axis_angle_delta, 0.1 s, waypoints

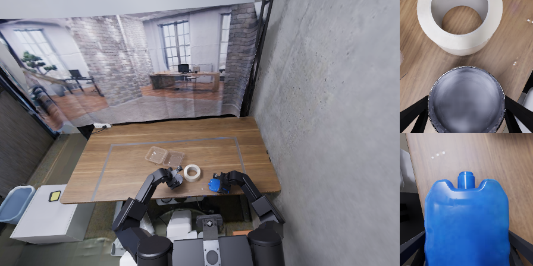R 427 -119 20, 10 47 -88, 97 -26 -2, 87. L 468 170 67, 22 -40 -89, -89 -45 -2, 85. Camera -73 42 1156, 65 -4 -75, -7 -100 -1

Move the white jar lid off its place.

right position: 0.3 0.0 -0.4; rotation: -0.73 -0.38 0.57 1.3; gripper: 7.2
left position: -0.9 -0.5 -3.3; rotation: 0.56 0.69 0.46 2.2; gripper: 6.8
